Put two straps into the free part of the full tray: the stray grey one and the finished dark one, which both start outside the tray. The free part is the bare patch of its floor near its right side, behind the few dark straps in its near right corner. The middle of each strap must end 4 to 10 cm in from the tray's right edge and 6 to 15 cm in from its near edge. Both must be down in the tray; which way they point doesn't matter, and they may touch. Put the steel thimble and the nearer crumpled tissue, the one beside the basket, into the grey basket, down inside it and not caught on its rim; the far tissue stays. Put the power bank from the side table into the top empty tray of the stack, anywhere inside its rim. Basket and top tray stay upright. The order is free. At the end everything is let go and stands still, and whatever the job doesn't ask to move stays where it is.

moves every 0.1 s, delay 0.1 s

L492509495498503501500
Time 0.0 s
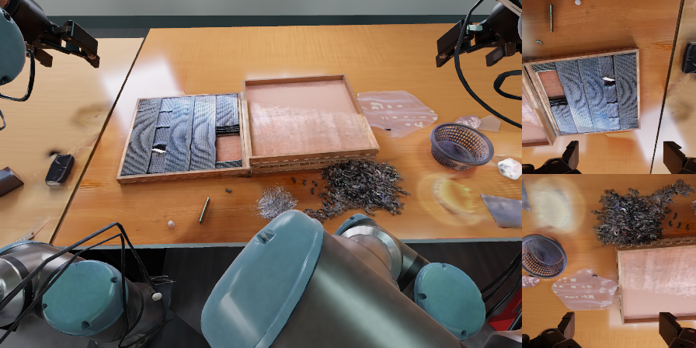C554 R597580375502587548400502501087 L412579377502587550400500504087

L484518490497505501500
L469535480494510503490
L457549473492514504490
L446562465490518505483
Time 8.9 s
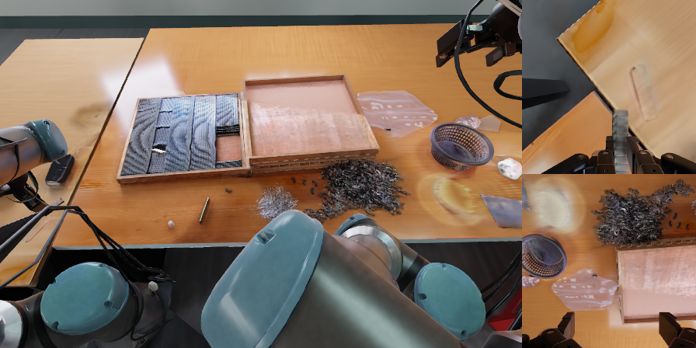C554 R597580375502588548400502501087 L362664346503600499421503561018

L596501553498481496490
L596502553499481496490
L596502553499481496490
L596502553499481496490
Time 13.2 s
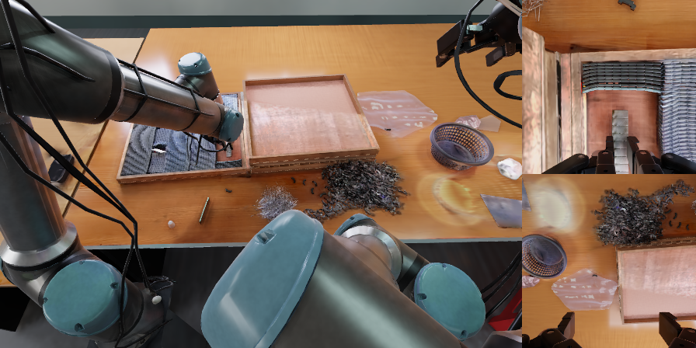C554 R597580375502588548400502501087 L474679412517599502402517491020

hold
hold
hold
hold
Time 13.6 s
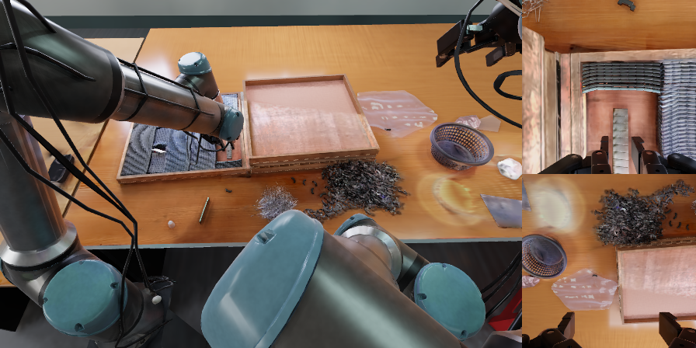C554 R597580375502588548400502501087 L474679412517599501402517491027

L500488500
L500478500
L499457496
L499440492
L493443469501505503494
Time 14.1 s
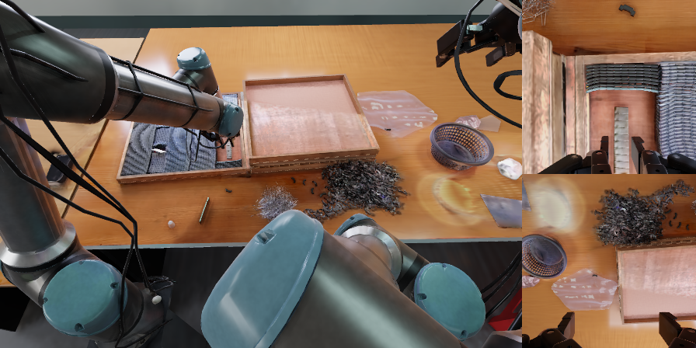C554 R597580375502588548400502501087 L474674412517599501402517491027

L489450447501509505494
L484466426501513507494
L480481412501516509490
L478491405501517509500
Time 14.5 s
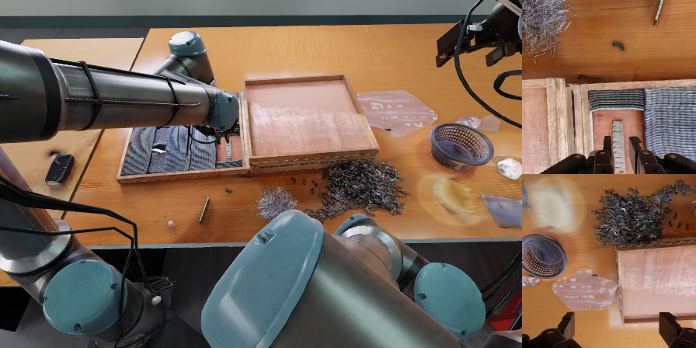C554 R597580375502588548400502501087 L472661402514599501401514497022

L477497401501517509500
L476505400501517509500
L476512400501517510500
L478522410501514508500
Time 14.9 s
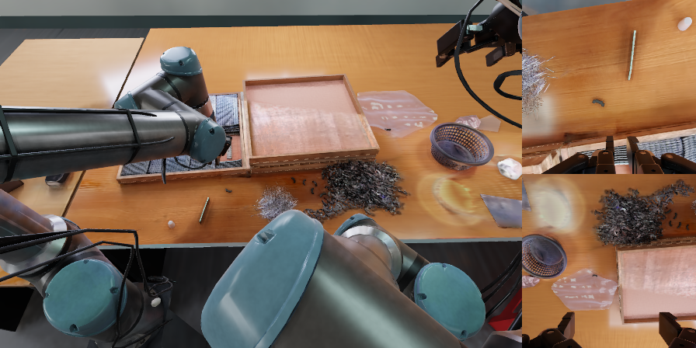C554 R597580375502587548400502501087 L467660378506600500401506511017

L480530419501511506500
L484532438500507504500
L488531454500504502500
L492522471
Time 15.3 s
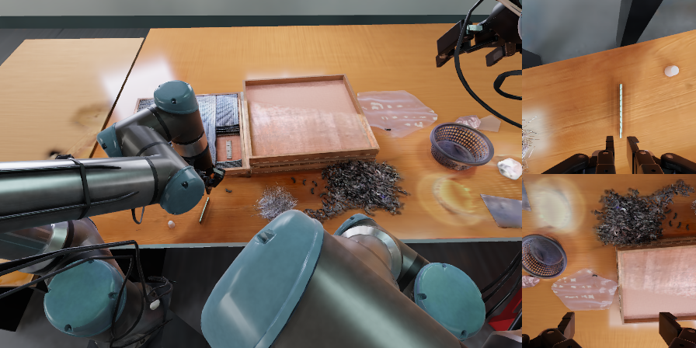C554 R597580375502587548400502501087 L462666359501600500402501521017

L495515483
L497508491
L498504495
L499502497
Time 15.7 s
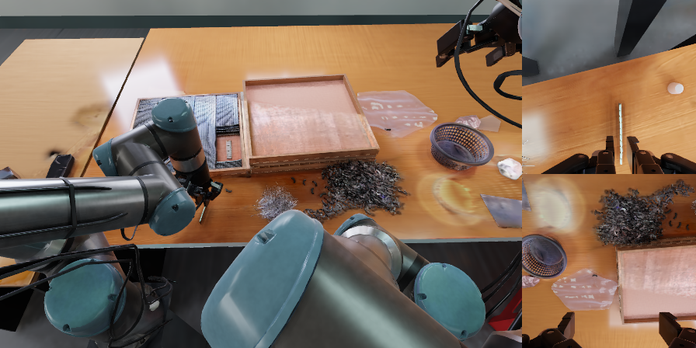C554 R597580375502587548400502501087 L461670353500600500402500522017

L499501498
L500501499
hold
hold
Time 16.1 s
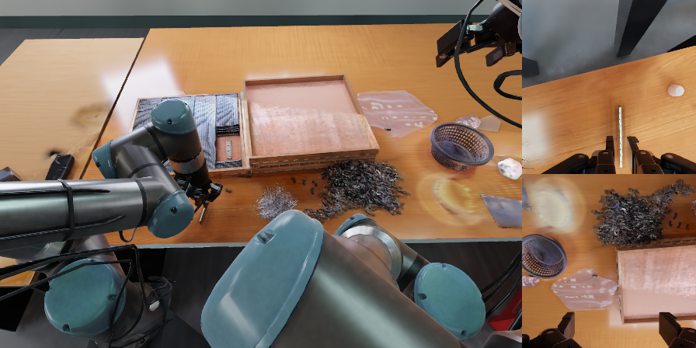C554 R597580375502587548400502501087 L461670353500600500402500522017

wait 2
L498509502500499500500
L497519502500497500500
L496525502
L496529502
L497527501
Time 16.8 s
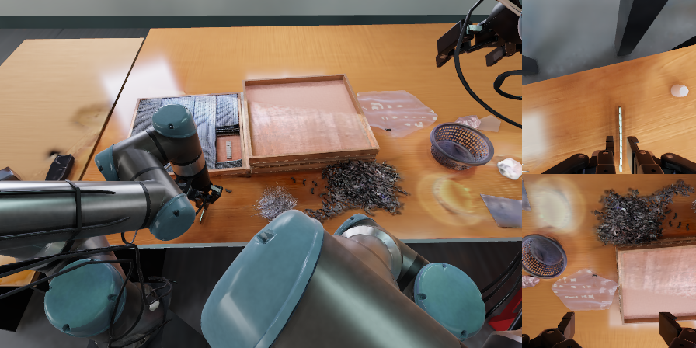C554 R597580375502587548400502501087 L460674353500600500402500521017

L498524501
L499517500
L499511500
L499506500
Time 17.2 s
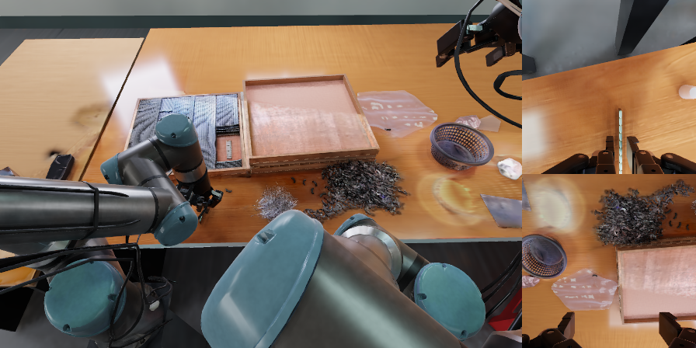C554 R597580375502587548400502501087 L460679353500600500402500520017

L499502500
L499501500500500501482
L500500500500500501482
L500500500500500501482
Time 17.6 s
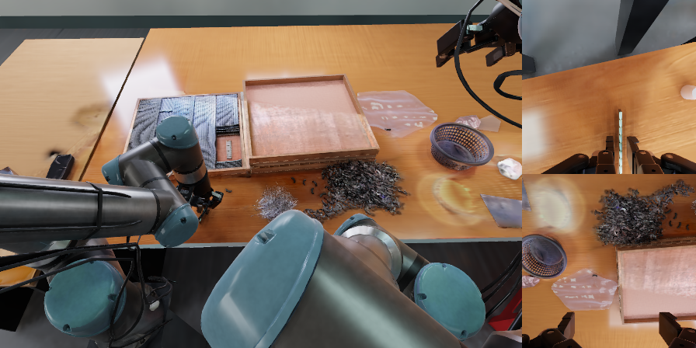C554 R597580375502587548400502501087 L460680353500600500402500520017

hold
hold
hold
hold
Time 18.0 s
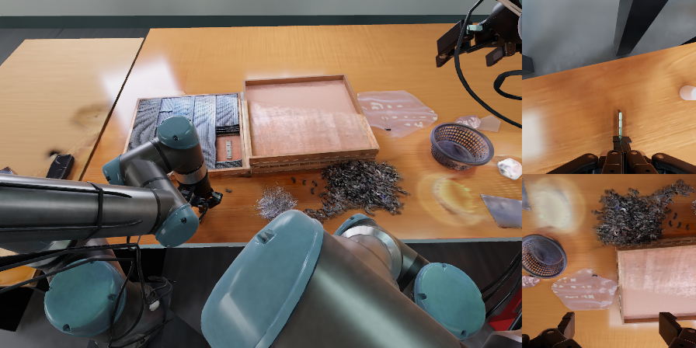C554 R597580375502587548400502501087 L460680353499600500402499520003

hold
L500487501
L500475500
L502456511500498499497
L503441520500497499497
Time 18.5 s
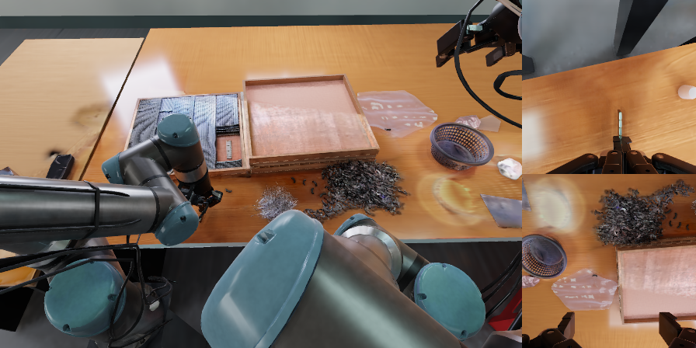C554 R597580375502588548400502501087 L460678353499600500402499520003

L507448546500493499497
L511460568500489500497
L513475587500486500497
L515487599500484500497
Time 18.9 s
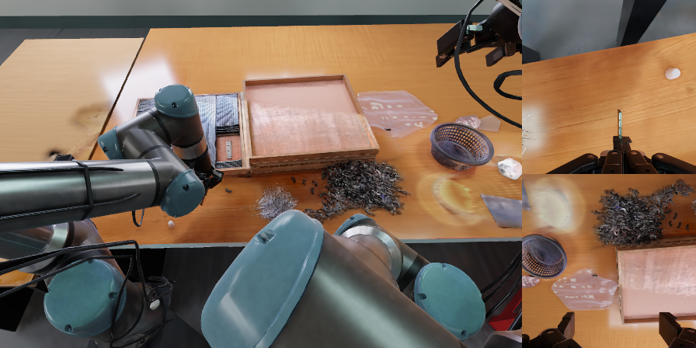C554 R597580375502588548400502501087 L462666363500600500401500515003

L516496606500484500497
L516502609500484500497
L515508605500485500497
L514513599500486500497
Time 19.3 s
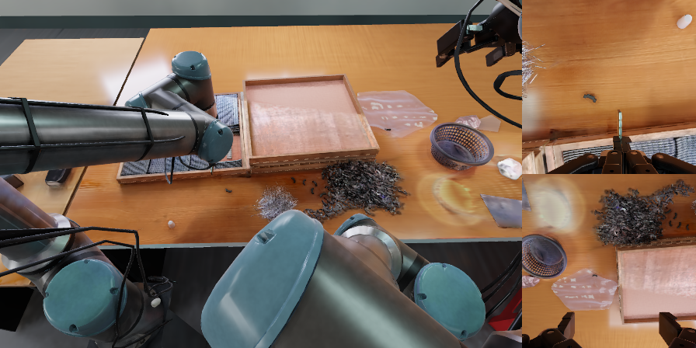C554 R597580375502588548400502501087 L466663387500600500400500501003

L511516580500490500497
L508518563500493500497
L505514541500496500497
L503510525
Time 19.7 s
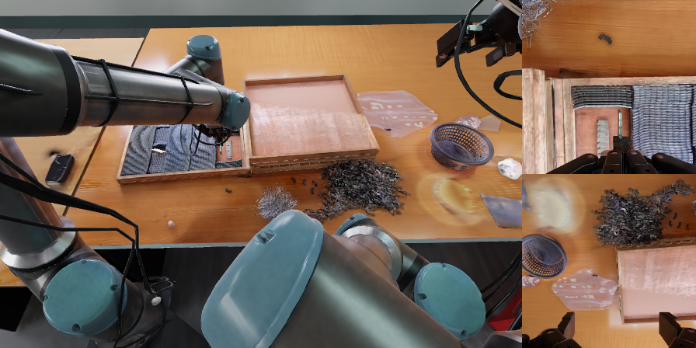C554 R597580375502588548400502501087 L469667407500600500400500492003

L501506514
L500503507
L499501503
L499500501
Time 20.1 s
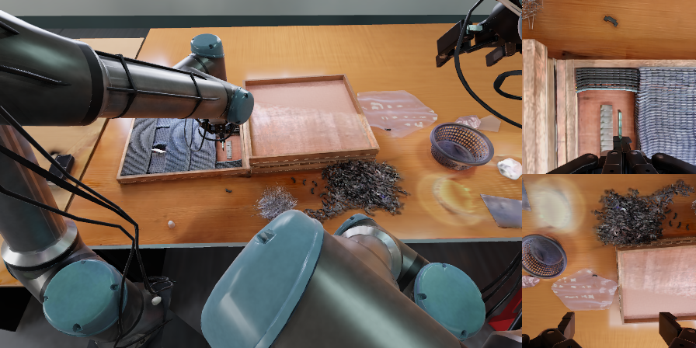C554 R597580375502588548400502501087 L470668412500600500400500491003

L499500500
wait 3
L500509499
L500517499
L500523499
L500527499
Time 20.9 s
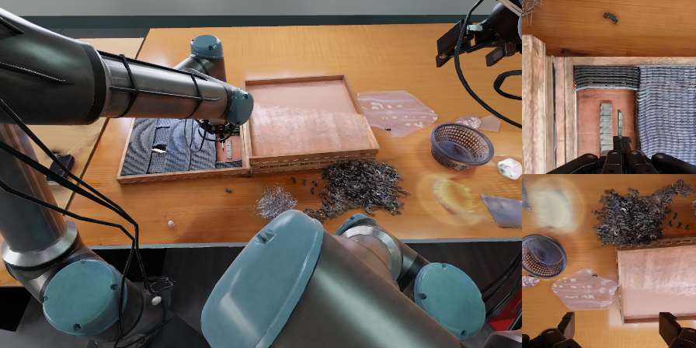C554 R597580375502588548400502501087 L470670412500600500400500491003

L500525499
L500523499
L500517499
L500511499
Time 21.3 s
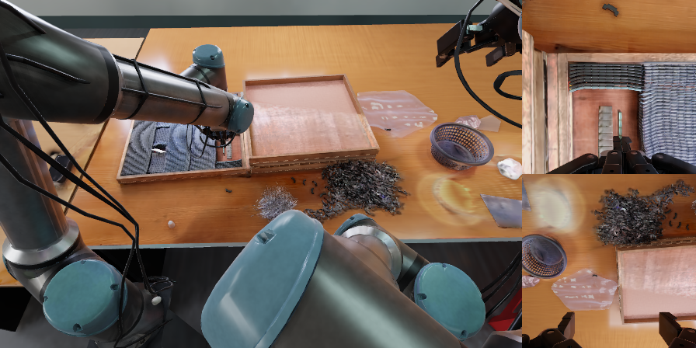C554 R597580375502588548400502501087 L470676412500600500400500491003

L500507500
L501504500
L501502500500500500514
L501501499500500500509
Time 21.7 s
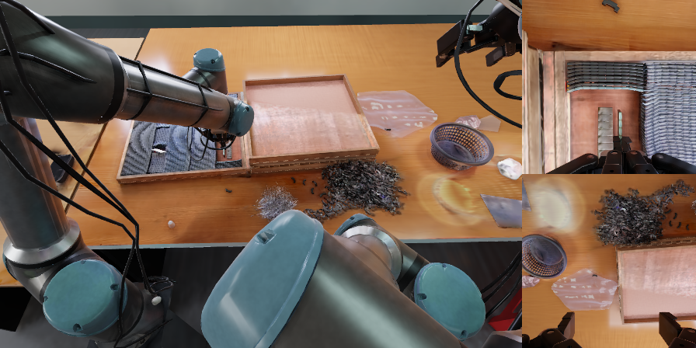C554 R597580375502588548400502501087 L470678412500600500400500491003

L500500499500500500509
L500500499500500500509
hold
hold
